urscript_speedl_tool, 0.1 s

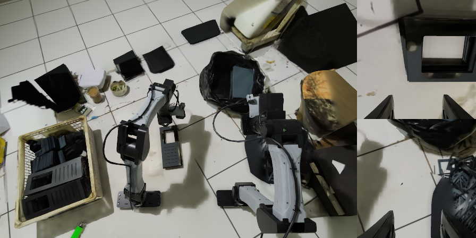R 255 650 330, -1 85 53, 99 -6 12, 44. L -85 848 440, -2 100 -3, 15 -3 -99, 45. Camera 963, -2 88 47, 100 2 0

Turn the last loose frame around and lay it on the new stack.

speedl(in_tool([0.000, 0.000, 0.000, 0.00, 0.00, 0.00]), a=5) # right
rq_move(138) # right
speedl(in_tool([-0.001, 0.002, 0.014, 0.05, 0.00, 0.00]), a=5) # left
rq_move(139) # left
